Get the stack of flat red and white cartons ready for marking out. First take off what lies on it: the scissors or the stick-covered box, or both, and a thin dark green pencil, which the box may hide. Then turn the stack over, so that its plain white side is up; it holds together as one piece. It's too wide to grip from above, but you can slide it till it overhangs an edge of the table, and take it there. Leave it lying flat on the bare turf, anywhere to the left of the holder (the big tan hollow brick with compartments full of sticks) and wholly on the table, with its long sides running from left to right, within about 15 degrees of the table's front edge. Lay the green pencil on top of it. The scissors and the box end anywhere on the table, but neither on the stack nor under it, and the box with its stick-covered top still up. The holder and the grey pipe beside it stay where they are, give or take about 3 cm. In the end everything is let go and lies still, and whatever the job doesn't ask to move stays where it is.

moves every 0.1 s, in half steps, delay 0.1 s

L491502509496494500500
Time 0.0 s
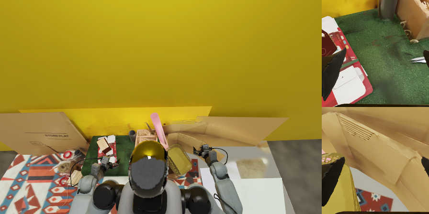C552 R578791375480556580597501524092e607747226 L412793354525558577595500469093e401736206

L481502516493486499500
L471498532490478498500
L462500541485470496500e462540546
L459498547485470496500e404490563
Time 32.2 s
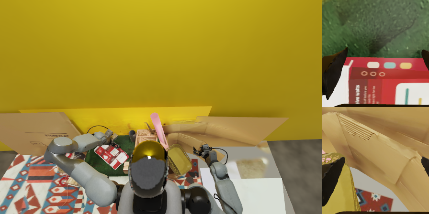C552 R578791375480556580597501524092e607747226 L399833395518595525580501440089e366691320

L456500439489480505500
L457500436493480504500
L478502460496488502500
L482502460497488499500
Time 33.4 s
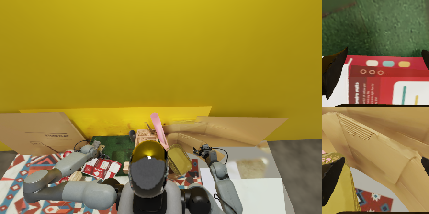C552 R578791375480556580597501524092e607747226 L377833366504597522596502471090e353704280

L500500500500500500500
L500500500500500500500
L499484516
L495484513
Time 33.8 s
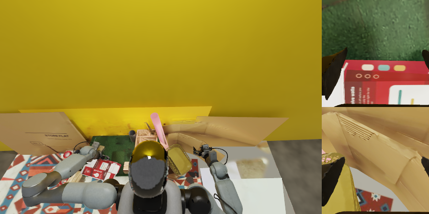C552 R578791375480556580597501524092e607747226 L377833365505597523596502473090e353706277

Le501504493
L504502496
L503502496
L503500496
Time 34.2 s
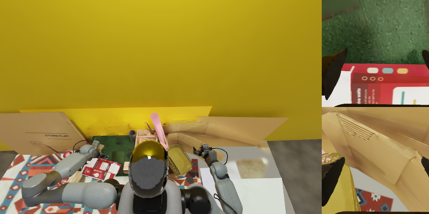C552 R578791375480556580597501524092e607747226 L376832366504597523596502473090e353706277

hold
hold
hold
hold
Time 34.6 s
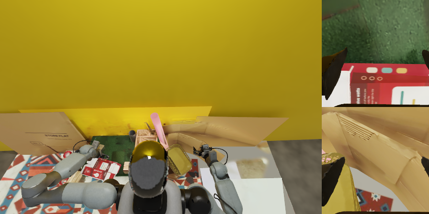C552 R578791375480556580597501524092e607747226 L377832366505597523596502473090e353706276

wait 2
L498502496502500499500
L499504494505498497500
L498506487509496496500
L498504487511496495500e504510458
L498502483509498496500e503496465
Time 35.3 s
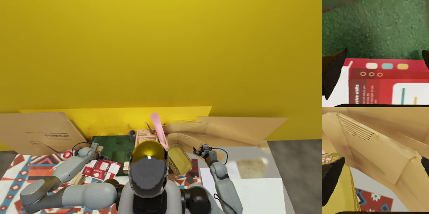C552 R578791375480556580597501524092e607747226 L376833364506596528597501474090e354710269

L496500479506500499500
L495500476505498497500
L496500475505498497500
L497488486e502482481
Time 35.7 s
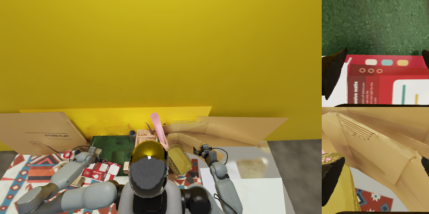C552 R578791375480556580597501524092e607747226 L375833360507594533597501475090e355710261

L502478495502500499500e499472494
L501464506
L504458507
L504472507
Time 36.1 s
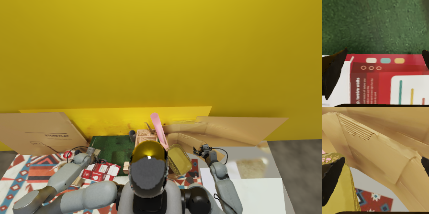C552 R578791375480556580597501524092e607747226 L375827358508594533597501476090e355708258

L503490505e498484505
Le497484508
hold
hold
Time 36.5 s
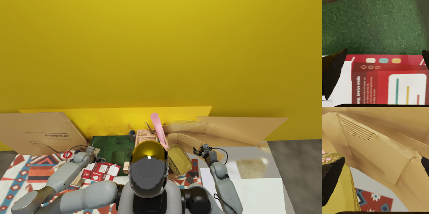C552 R578791375480556580597501524092e607747226 L375825359508594534597501476090e355706257

hold
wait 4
L500492496504496494460
L499484489507492487460
L497480477510484479460
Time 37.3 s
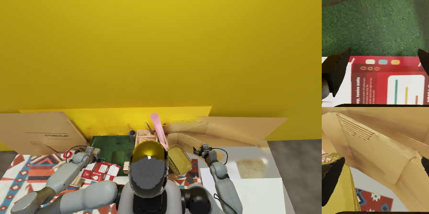C552 R578791375480556580597501524092e607747226 L375824359510593536597498477072e356706254

L499476471513480473477e517474445
L500482464515478472489e519464448
L494490456512478474500
L495496453512476474500
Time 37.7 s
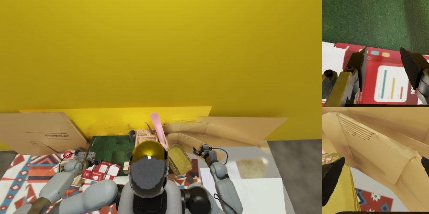C552 R578791375480556580597501524092e607747226 L376819353521585547598481490041e360703243

L494498456513476473500
L497498454515476472500e525492452
L494496456513476473500e526492458
L495500449512478474500
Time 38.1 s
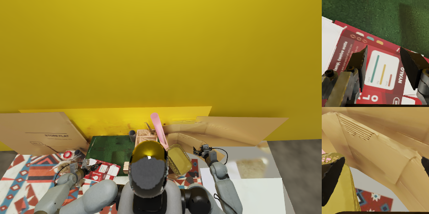C552 R578791375480556580597501524092e607747226 L375818345529574561592462503040e366702231

L495498453513478473500
L496498455515476472500
L494498456515476472500
L495500453513476473500
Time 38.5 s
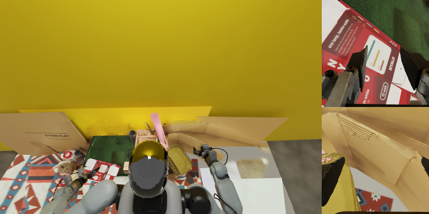C552 R578791375480556580597501524092e607747226 L375817336532561573581443512040e372704222

L494498456513476473500
L497498457513476473500e530520470
L495498458513476473500e530522471
L497498454515478472500
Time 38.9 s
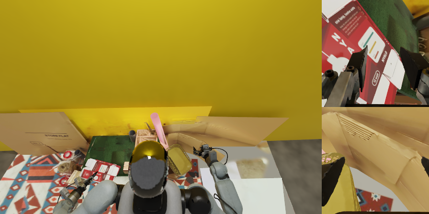C552 R578791375480556580597501524092e607747226 L374816328529546584566427518040e379709215

L496498455515476472500
L496500455513476473500
L498498456513478473500
L497504459515478472500
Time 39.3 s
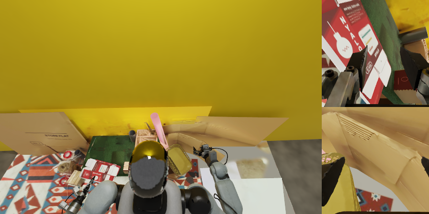C552 R578791375480556580597501524092e607747226 L374814319522531593547413518040e387715209

L497508462514478471500
L497526468514482471500
L499540476516484470500
L497550486513488473500
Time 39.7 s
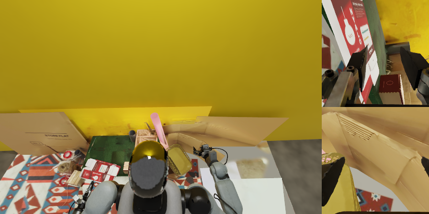C552 R578791375480556580597501524092e607747226 L374816312513516598525404512040e393725206

L498548492510494479500
L496538497507496483500
L498532496506496486500
L498524496504496491500e521540510
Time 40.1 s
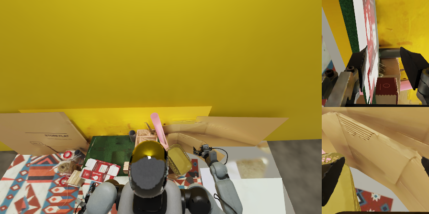C552 R578791375480556580597501524092e607747226 L373824311511506599510401505040e396738210

L501522497504498494500e519534506
L499514498504498494500
L500514500504498494500
L502514499504498494500
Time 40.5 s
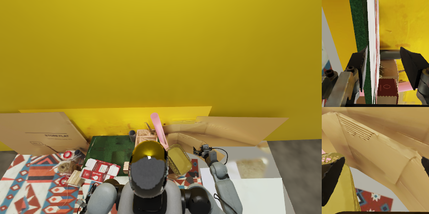C552 R578791375480556580597501524092e607747226 L373828311509503600505400503040e398744212

L503516501503498492500
L502514499503498492500
L502508499
L502504499
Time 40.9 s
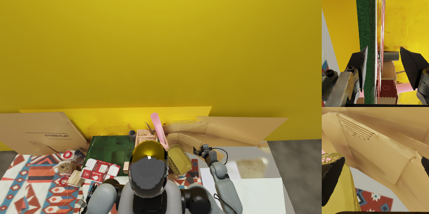C552 R578791375480556580597501524092e607747226 L373830311508501600501400501040e399748214

hold
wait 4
L502500513
L502500526
L503498537501502502500
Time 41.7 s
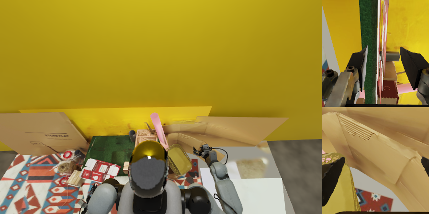C552 R578791375480556580597501524092e607747226 L373831312508501600500400501040e399749215

L501496538
L499494534
L501494529
L501496524
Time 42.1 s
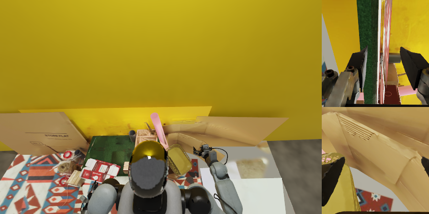C552 R578791375480556580597501524092e607747226 L374831318509501600500400501040e399750216

L499496516
L497496513
L498496514
L500496518
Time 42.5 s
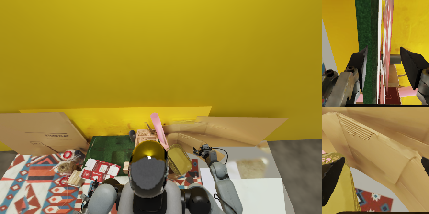C552 R578791375480556580597501524092e607747226 L374831321509501600500400501040e398750216

L500496518
L497496517
L497496513
L498496505
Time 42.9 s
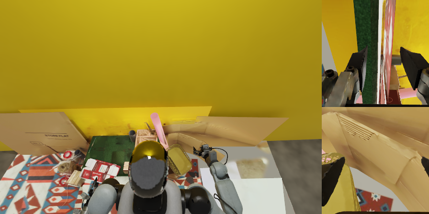C552 R578791375480556580597501524092e607747226 L374831323509501600500400501040e398751217

L499496503
L499496503
L499496503
hold
hold
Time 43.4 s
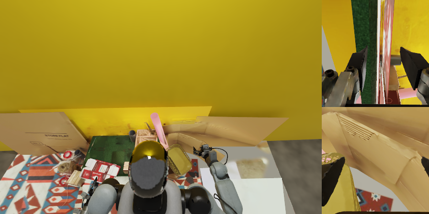C552 R578791375480556580597501524092e607747226 L374831324509501600501400501040e398751217

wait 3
L500500500500500500460
L500500500500500500460
L500500500500500500471
L500500500500500500490
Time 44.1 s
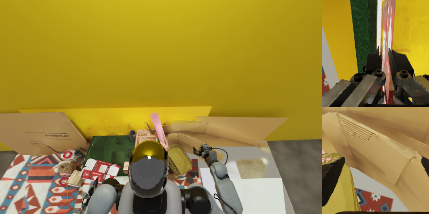C552 R578791375480556580597501524092e607747226 L374831324509501600501400501009e398751217

L500500500500500500493
L500500500500500500493
L500500500500500500493
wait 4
L500464504501502506493
L502430508499502512493
L508400525500502522493
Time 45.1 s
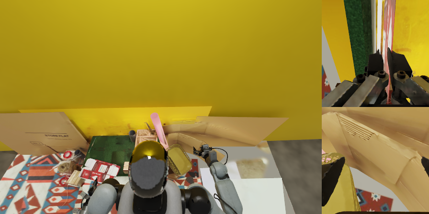C552 R578791375480556580597501524092e607747226 L374827324509502600504400502008e398747215

L518388540501502533493
L520380550500504536493
L522382549500504536493
L522384549501504538493e513438469
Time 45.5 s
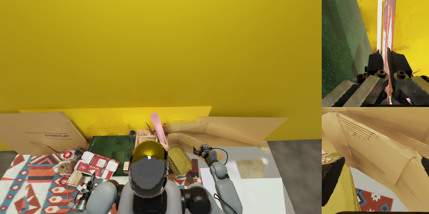C552 R578791375480556580597501524092e607747226 L375807331509507599528404504007e397731206

L522386549501504538493e513442473
L520396544501504533493
L519408538501504529493
L512446521505506560493
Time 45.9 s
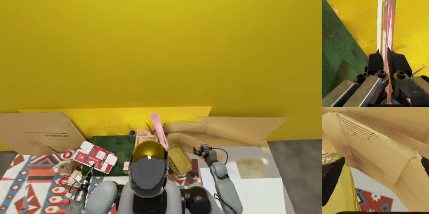C552 R578791375480556580597501524092e607747226 L377786340509511599552415505007e398720202

L506480508511510593493
L497498499511510602493
L496498500512510601494
L495498498512510601494
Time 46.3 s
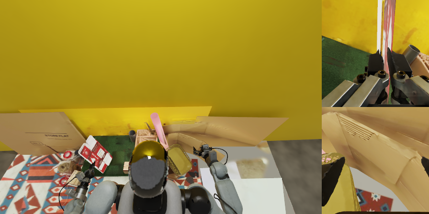C552 R578791375480556580597501524092e607747226 L379781342510510599594466494007e400718200

L493498499512510601494
L491496500512508601494
L491496500513508603494e577574489
L494494501514508605494e587584495
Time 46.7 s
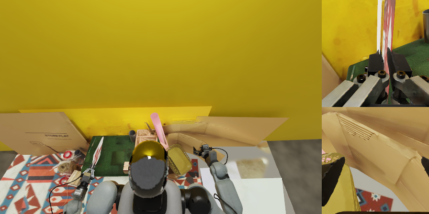C552 R578791375480556580597501524092e607747226 L380781341511511599590542485007e407725199

L491490504515508606494
L496516493512506574494
L497544481512502543494
L499568471508498525494e458476501
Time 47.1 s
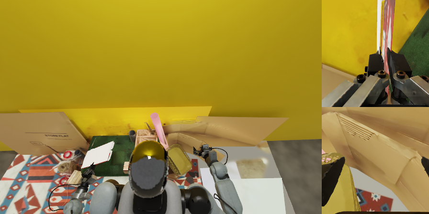C552 R578791375480556580597501524092e607747226 L380782341511508599548587488007e421739199

L507580465504500522494
L503570470505500520494
L498564474505498520494e499524512
L499568471506498521494e493522513
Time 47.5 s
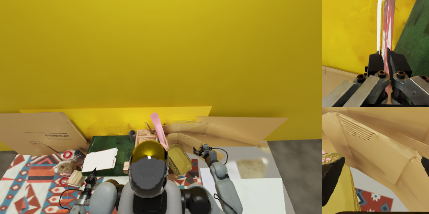C552 R578791375480556580597501524092e607747226 L382795335511505599532595492007e418740201

L502564472505500520494
L500566473505500520494
L498568474507498523494e470518520
L500568473505498520494e454506520
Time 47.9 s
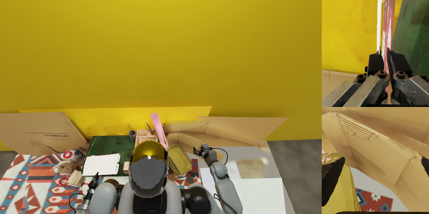C552 R578791375480556580597501524092e607747226 L383807330511501599515599497007e417745204

L505564475502502517494
L502556481502500513494
L498546487503498510494e470512521
L497536490502498508494e467506519
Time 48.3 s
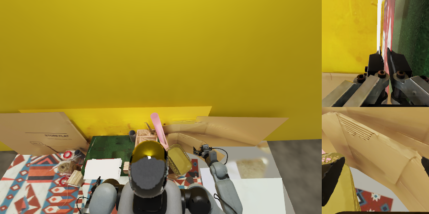C552 R578791375480556580597501524092e607747226 L384819326511499599504600500007e411748208

L502528490501502506494
L502524495
L497520499
L500516500
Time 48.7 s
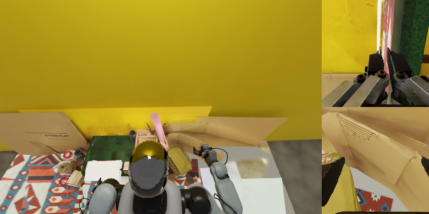C552 R578791375480556580597501524092e607747226 L384824324512499599500600501007e407750211

L499514498
L500514500
L498514501e490504507
L498512501e490504507
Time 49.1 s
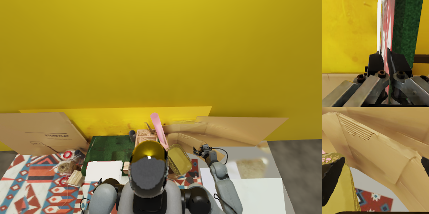C552 R578791375480556580597501524092e607747226 L384827324512499599500600501007e407752212

L499508498
L500504500
hold
hold
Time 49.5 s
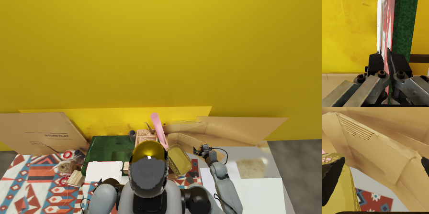C552 R578791375480556580597501524092e607747226 L384828324512499599500600501007e406752213

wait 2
L500500500500500500524
L500500500500500500524
L500500500500500500519
L500500500500500500507
hold
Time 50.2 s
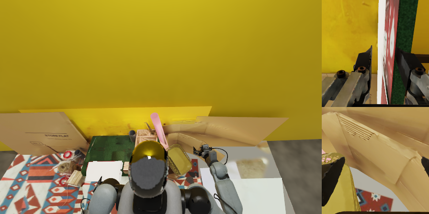C552 R578791375480556580597501524092e607747226 L384828324512499599500600501029e406752213

hold
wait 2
L498502483
L496502466
L497502445494496501500
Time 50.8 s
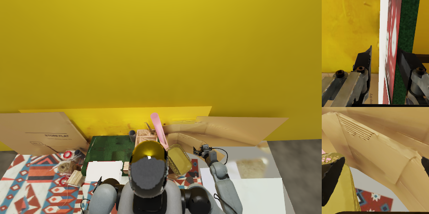C552 R578791375480556580597501524092e607747226 L384828323512498599500600502029e406751212

L499498436489494501500
L512486461482488500500
L519476493474482502500
L525468528476488501500
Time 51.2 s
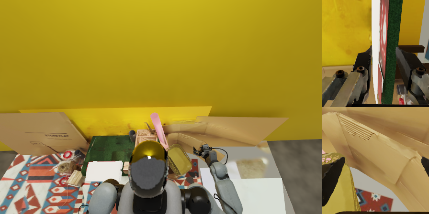C552 R578791375480556580597501524092e607747226 L384829313504511599499599489029e410743205

L519468551478494500500e487438478
L509476567480498501500e460452495
L514486569479502499500
L510488569481502498500
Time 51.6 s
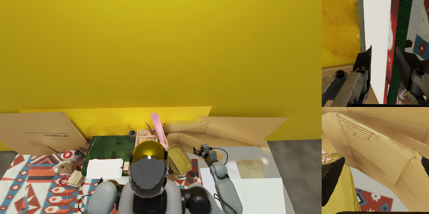C552 R578791375480556580597501524092e607747226 L386826322498529596500596471029e409732200

L504486567482502500500
L503488543489502501500e471492510
L505488538493502499500e474496511
L504500534488500499500
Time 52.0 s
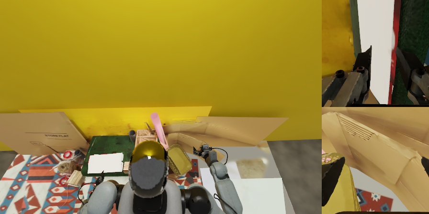C552 R578791375480556580597501524092e607747226 L386826333499541591500591459029e404731202

L503492537494500501500
L504482522
L501478511
L501468502
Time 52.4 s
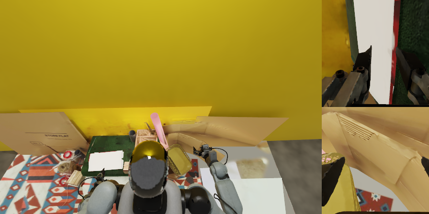C552 R578791375480556580597501524092e607747226 L386824338499544590500590456029e401730203

L501460497
L503474496e491472496
L504490498e491486500
hold
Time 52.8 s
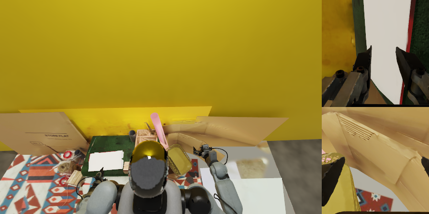C552 R578791375480556580597501524092e607747226 L386819338499544590500590456029e401726202

hold
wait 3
L496488506497496495500
L492478511495490489500
L480472528492484484500
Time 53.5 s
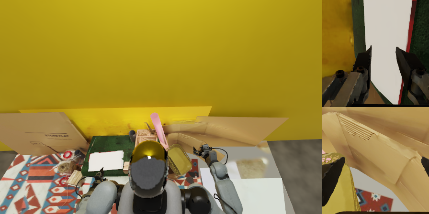C552 R578791375480556580597501524092e607747226 L386818338498546589504589454029e400726202

L472478538489480479500
L468482552488480477500
L465488555488478477500
L462490554489478479500
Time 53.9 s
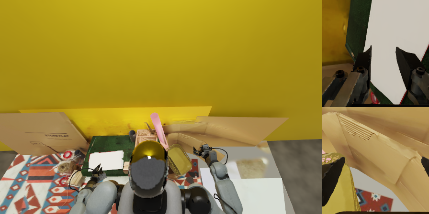C552 R578791375480556580597501524092e607747226 L379816345493555583526581448029e397728205

L464494554489478479500e460530540
L462494554488478477500e456530546
L461496553488478477500
L456496551489476479500
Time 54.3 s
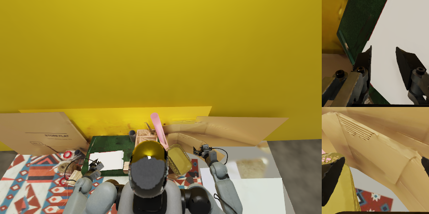C552 R578791375480556580597501524092e607747226 L372815356490565576549569447029e389735213

L456498551488476477500
L456498551488476477500
L454496552488476477500e454522570
L456498551488476477500e452514573
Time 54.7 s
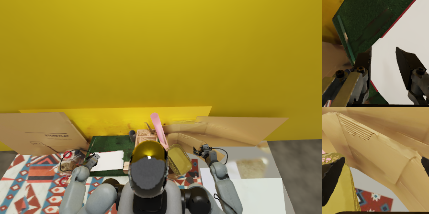C552 R578791375480556580597501524092e607747226 L364816366490573567570553452029e382743226

L453498550488476479500
L454502547487476478500
L455500549486476476500
L452502548486474476500
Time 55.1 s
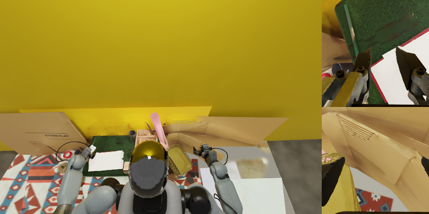C552 R578791375480556580597501524092e607747226 L357816376493581558585535461029e372744241

L453500550488474477500e409386592
L447506542486476480500
L448512535484478481500
L460506522490486489500e471436563
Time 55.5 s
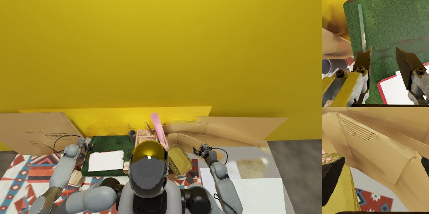C552 R578791375480556580597501524092e607747226 L350816386500586550595515474029e359728259

L464510518492488493500e478442555
L474522515490488489500
L469516518494488492500
L472510516497490495500
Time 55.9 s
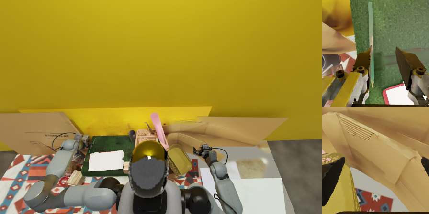C552 R578791375480556580597501524092e607747226 L345819390503589545598505482029e354718272

L483508511498494496500e495470531
L488506508e497484521
L486508503498498501500
L495514503
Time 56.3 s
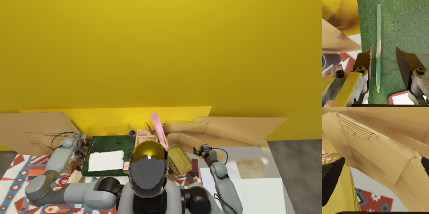C552 R578791375480556580597501524092e607747226 L342820392504590544599503485029e354715277

L496512504
L494512505499496498500
L495512503
L495506503
